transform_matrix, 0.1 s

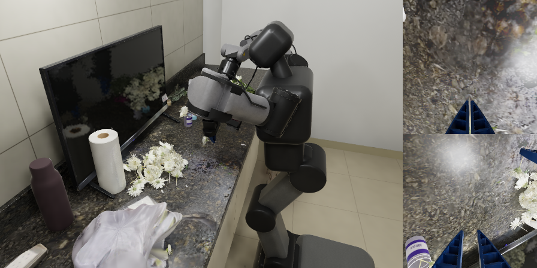R 322 -71 153, 24 49 -84, -9 87 49, 16. L 253 91 76, -7 -25 -96, -1 97 -25, 2. Camera -63 1102 720, 30 -81 -50, -94 -34 0
right matrix: -0.968 -0.088 0.236 0.322 0.041 0.869 0.493 -0.071 -0.249 0.487 -0.837 0.153; gripper: 0.016
left matrix: -0.998 -0.005 -0.069 0.253 0.012 0.967 -0.254 0.091 0.068 -0.254 -0.965 0.076; gripper: 0.002

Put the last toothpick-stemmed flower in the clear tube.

right matrix: -0.975 0.107 0.196 0.304 0.197 0.823 0.532 -0.053 -0.104 0.557 -0.824 0.137; gripper: 0.017
left matrix: -0.953 0.292 -0.083 0.273 0.291 0.804 -0.519 0.044 -0.085 -0.518 -0.851 0.080; gripper: 0.000
